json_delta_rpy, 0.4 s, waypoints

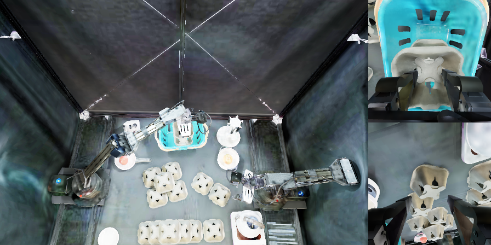R -22 -269 108, -5 48 -88, -96 22 17, 60. L 275 -11 156, 2 -4 -100, 99 17 2, 38. Camera -223 -3 1254, 44 -1 -90, 2 -100 2

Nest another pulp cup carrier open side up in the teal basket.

{"right": {"position": {"x": 0.1, "y": -0.2, "z": -0.2}, "rotation": {"roll": -0.1, "pitch": 0.1, "yaw": -0.1}, "grip": 1.00}, "left": {"position": {"x": 0.8, "y": 2.4, "z": 10.2}, "rotation": {"roll": -0.8, "pitch": -0.4, "yaw": 0.0}, "grip": 0.99}}
